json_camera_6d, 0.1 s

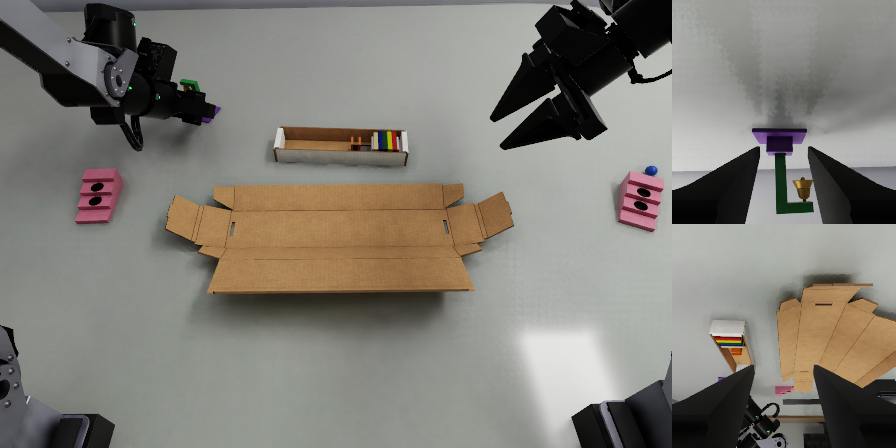R 208 -119 533, -62 49 62, 0 78 -62, 50. L -240 -196 729, 25 -13 96, -95 -25 21, 40. Camera 471, 0 -62 -78
{"right": {"position": [0.208, -0.119, 0.533], "rotation": [0.788, 0.381, 0.483, 0.002, 0.783, -0.622], "gripper": 0.050}, "left": {"position": [-0.240, -0.196, 0.729], "rotation": [-0.211, 0.959, 0.188, -0.946, -0.249, 0.209], "gripper": 0.040}}

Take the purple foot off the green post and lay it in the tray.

{"right": {"position": [0.208, -0.119, 0.533], "rotation": [0.788, 0.382, 0.483, 0.002, 0.783, -0.622], "gripper": 0.050}, "left": {"position": [-0.237, -0.198, 0.736], "rotation": [-0.216, 0.958, 0.190, -0.946, -0.253, 0.204], "gripper": 0.040}}
